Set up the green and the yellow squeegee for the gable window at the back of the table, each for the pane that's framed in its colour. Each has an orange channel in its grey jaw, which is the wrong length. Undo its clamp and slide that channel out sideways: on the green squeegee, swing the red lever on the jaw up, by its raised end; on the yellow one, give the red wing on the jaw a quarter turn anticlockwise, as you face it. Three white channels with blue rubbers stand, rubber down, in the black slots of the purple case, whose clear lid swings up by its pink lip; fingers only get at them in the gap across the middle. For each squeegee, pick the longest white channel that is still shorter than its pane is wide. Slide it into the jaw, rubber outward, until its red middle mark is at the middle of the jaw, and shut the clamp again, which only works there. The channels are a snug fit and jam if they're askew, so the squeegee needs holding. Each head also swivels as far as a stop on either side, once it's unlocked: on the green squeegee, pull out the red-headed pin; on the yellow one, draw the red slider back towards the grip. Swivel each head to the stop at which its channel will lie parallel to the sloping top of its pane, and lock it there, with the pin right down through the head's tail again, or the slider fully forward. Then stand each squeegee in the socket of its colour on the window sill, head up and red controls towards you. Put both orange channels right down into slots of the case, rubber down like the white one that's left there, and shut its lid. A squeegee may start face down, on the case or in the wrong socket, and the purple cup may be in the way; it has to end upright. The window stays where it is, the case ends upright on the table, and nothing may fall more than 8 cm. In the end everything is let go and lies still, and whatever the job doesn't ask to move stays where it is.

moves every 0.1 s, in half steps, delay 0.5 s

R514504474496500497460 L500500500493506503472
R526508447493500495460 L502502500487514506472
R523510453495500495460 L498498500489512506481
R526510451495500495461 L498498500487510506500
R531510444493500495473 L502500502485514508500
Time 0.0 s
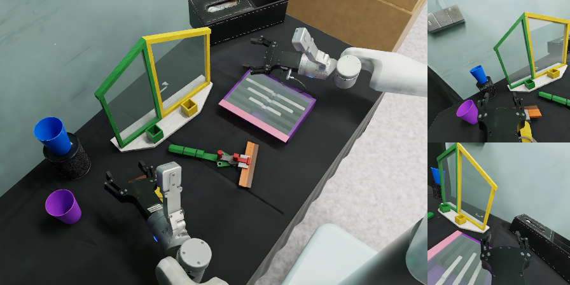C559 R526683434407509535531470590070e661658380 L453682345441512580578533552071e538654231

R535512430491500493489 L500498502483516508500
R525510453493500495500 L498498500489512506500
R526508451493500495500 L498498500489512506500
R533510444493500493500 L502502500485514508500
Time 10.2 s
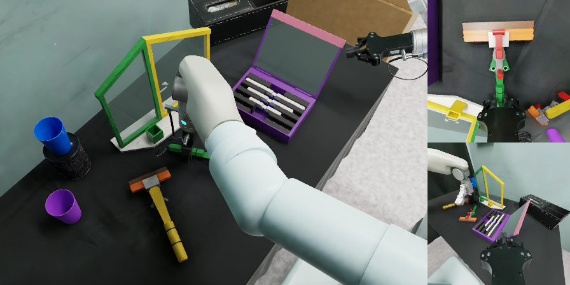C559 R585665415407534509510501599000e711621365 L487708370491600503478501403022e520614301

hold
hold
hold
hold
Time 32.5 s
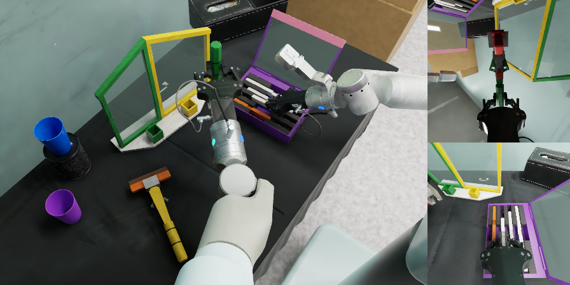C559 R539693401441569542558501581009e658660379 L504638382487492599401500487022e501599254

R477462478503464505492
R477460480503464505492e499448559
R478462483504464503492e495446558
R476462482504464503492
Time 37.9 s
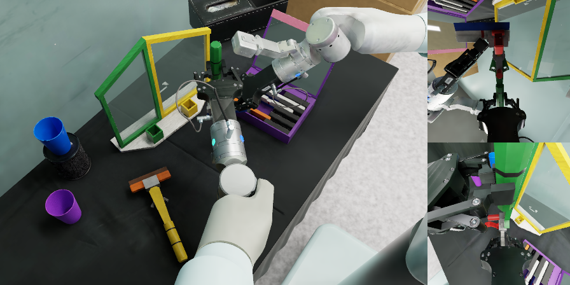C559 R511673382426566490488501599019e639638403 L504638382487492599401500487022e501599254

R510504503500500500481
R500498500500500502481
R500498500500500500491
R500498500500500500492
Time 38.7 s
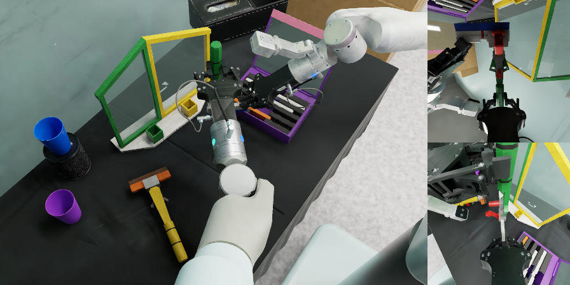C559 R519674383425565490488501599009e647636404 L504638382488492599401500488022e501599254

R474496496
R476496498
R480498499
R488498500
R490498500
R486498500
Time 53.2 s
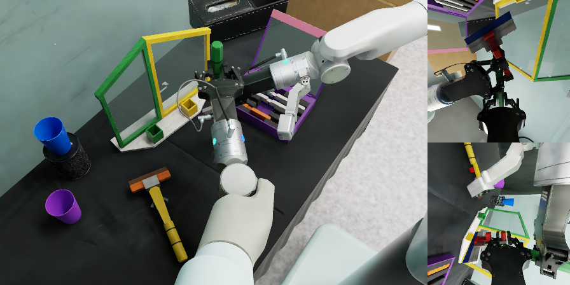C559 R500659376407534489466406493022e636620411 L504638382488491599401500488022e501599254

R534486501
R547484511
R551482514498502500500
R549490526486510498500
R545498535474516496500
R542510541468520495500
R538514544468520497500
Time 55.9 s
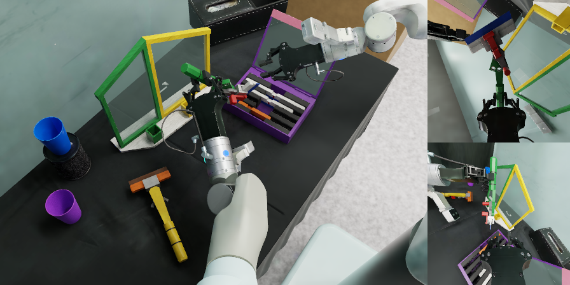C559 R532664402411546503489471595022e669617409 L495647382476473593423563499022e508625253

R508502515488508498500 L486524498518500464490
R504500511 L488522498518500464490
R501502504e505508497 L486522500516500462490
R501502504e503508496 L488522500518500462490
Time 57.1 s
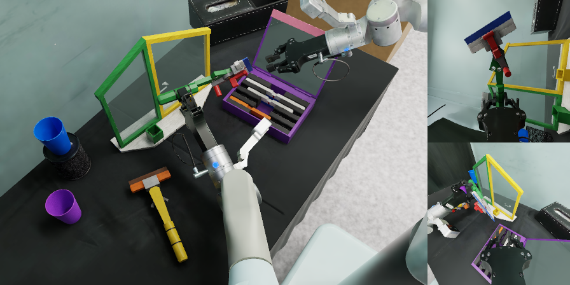C559 R536666408414550504505500600022e672617408 L484660381452469582490595530022e522646256

L486520498518500464490e526522504
L486522500518500464490e526520504
L486522498518500462490
L486522500518500464490
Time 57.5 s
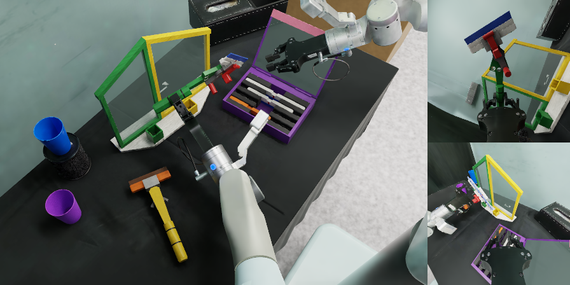C559 R536666408414550504505500600022e672617407 L480664380444473578515589542022e526649258

L488518500518500464490
L488520500518500464490
L488518500518500464490
L488520500518500464490
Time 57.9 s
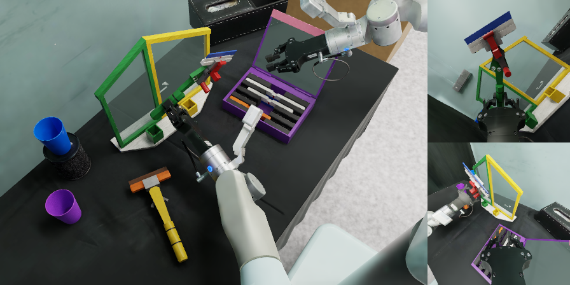C559 R536666408414550504505500600022e672617407 L476668380438479575537577552022e529653258

L486518500518502464490
L486518500518502464490
L486518498519500465490
L490516500517500466490
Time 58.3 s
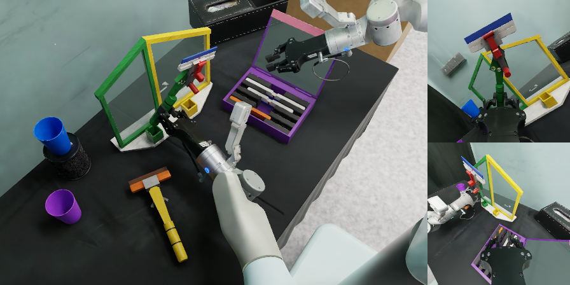C559 R536666408414550504505500600022e672617407 L473673380433487573555558561022e532654259

L494512501509500479490
L494506501509500483490
L495508503511500479490
L494508501511500479490
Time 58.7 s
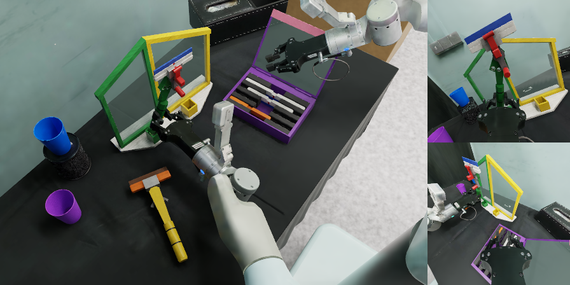C559 R536666408414550504505500600022e672617407 L469677379431496572567533566022e534656259

L496506501508500485490
L496508499508500485490
L496510501511502481490
L496508501508500485490
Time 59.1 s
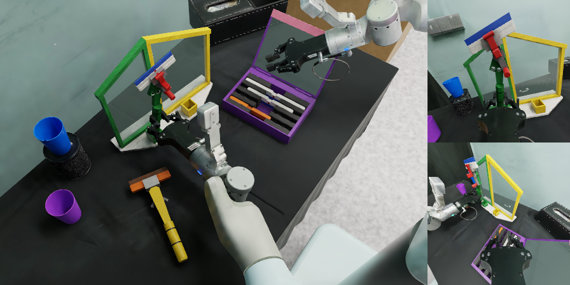C559 R536666408414550504505500600022e672617407 L467680379431502572571517568022e535657259

L498502500505500495490
L504498503
hold
hold
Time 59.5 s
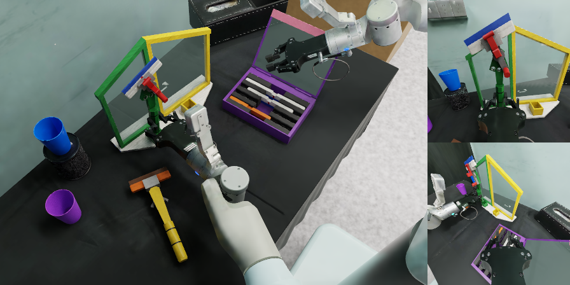C559 R536666408414550504505500600022e672617407 L466682379432506573573504568022e536657259

hold
hold
hold
L497504508
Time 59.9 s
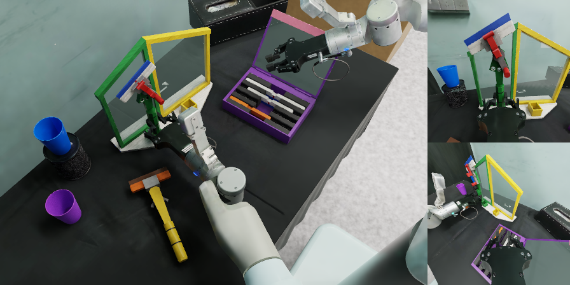C559 R536666408414550504505500600022e672617407 L466682379432506573573501569022e536657260

L490508513
L485510516
L485508516
L492510511
L497514506
L500516502
L500516502
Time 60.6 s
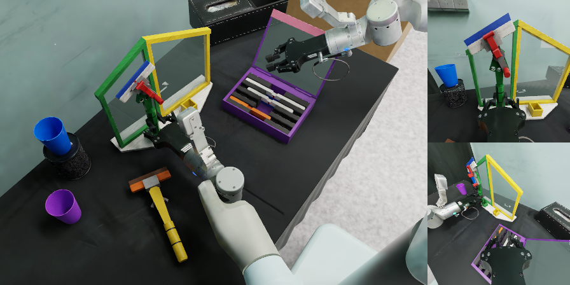C559 R536666408414550504505500600022e672617407 L464684381432506573573500568022e536657262

L500518502
L502520502
L500518500
L500510502
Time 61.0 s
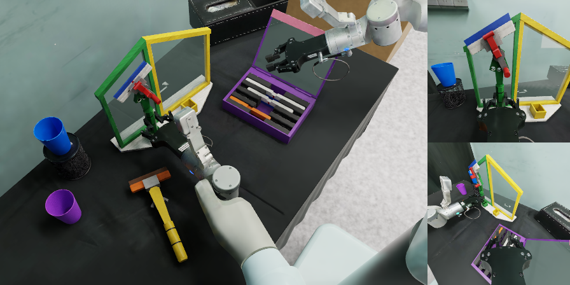C559 R536666408414550504505500600022e672617407 L463687382432506573573500569022e537657265

L500510502
L500512502
L500514500
L500514500
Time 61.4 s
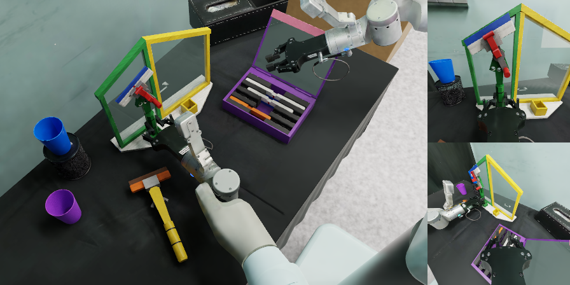C559 R536666408414550504505500600022e672617407 L463690382432506573573500569022e537657267

L500510502
L500504502
hold
hold
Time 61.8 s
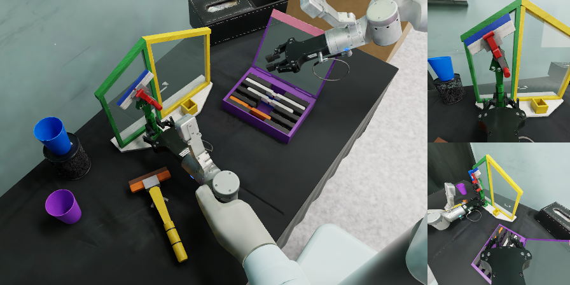C559 R536666408414550504505500600022e672617407 L463692382432506573573500569022e538657268

hold
L500498502500500502520
L500500500500498500520
L500500500500498500516
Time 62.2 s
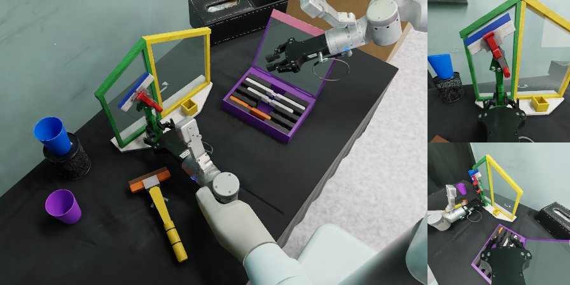C559 R536666408414550504505500600022e672617407 L463694382432506573573500568022e538657269

hold
hold
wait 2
L522500477
L541498456
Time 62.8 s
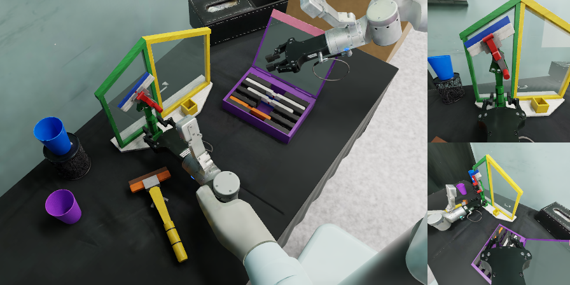C559 R536666408414550504505500600022e672617407 L463693382431506572573500569040e538657268

L532504464
L521500457491502493500
L521488442484502487500
L518484436486502488500
L510484437480504483500
L500482431473504478500
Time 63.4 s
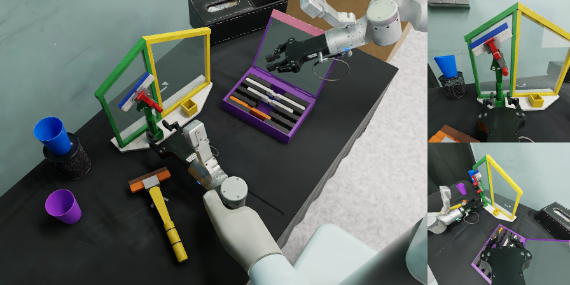C559 R536666408414550504505500600022e672617407 L468693377431506572572501569040e539659260

L493476454485502490500
L494476457486502488500
L501488441473504478500
L492474430471504479500
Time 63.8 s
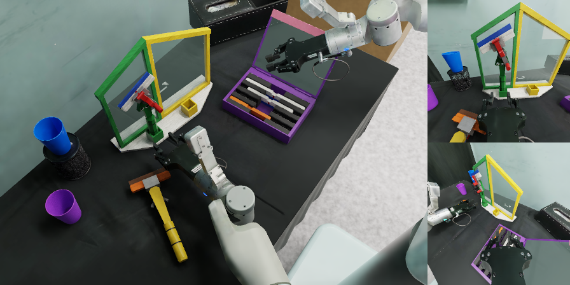C559 R536666408414550504505500600022e672617407 L472692366435524572574501567040e538657246

L494474434471506479500
L495480437471506479500
L493480438470506481500
L498488443469508479500
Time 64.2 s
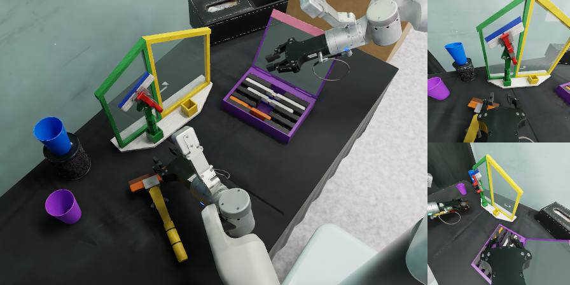C559 R536666408414550504505500600022e672617407 L472690355441544567576502565040e533652236

L498488445471508479500
L500494449470510481500
L500500449470510481500
L503504454470510481500e447434504
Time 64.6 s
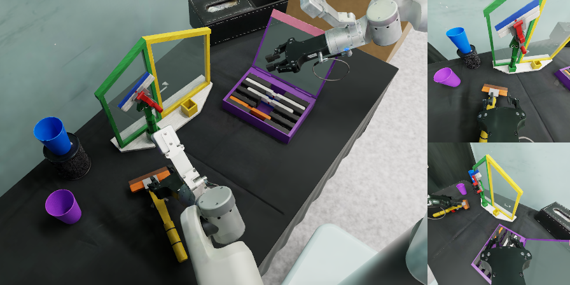C559 R536666408414550504505500600022e672617407 L473689341454568557579503561040e528645230

L504506458472510482500e432400498
L489500466479506493500
L488498472482506495500
L504506476483508489500
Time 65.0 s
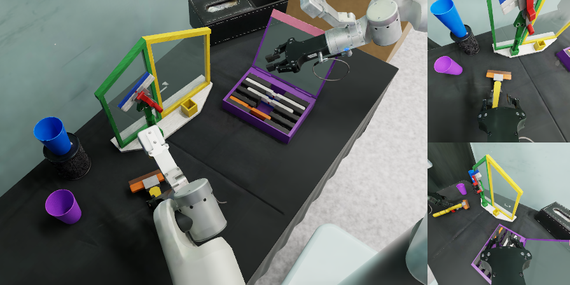C559 R536666408414550504505500600022e672617407 L475689330470586542584503554040e521638230

L498504473483506491500
L493500477487504494500
L494496487492502497500
L496498489494502497500
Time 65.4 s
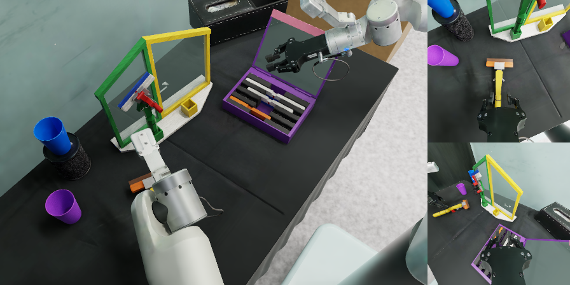C559 R536666408414550504505500600022e672617407 L477691324483594530588501548040e513625231

L502500488492504497500e486464510
L500502484490504497500
L498500486491502495500
L500500490491502495500e487464516
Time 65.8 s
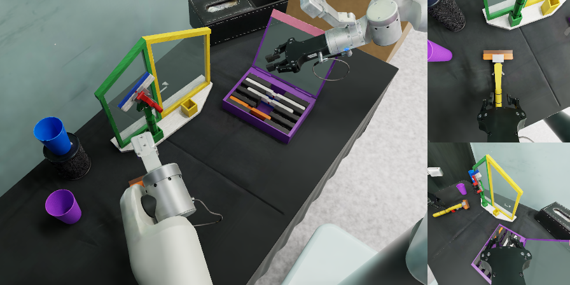C559 R536666408414550504505500600022e672617407 L477692320489597521589501545040e508616233

L499498496
L496496501
hold
hold
